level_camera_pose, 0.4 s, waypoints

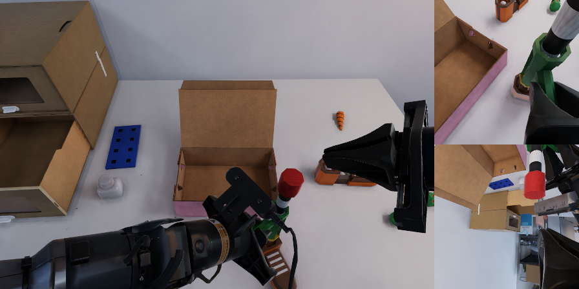R 134 238 181, -73 55 41, -44 8 -90, 0. L 64 424 177, 57 71 41, 58 0 -82, 17. Camera 575, -1 76 65, 100 1 0
R534560295427555541456508410000 L516606294557571541558500418017

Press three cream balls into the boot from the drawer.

R526569299424556532463502407000 L516610294557572540558500419002
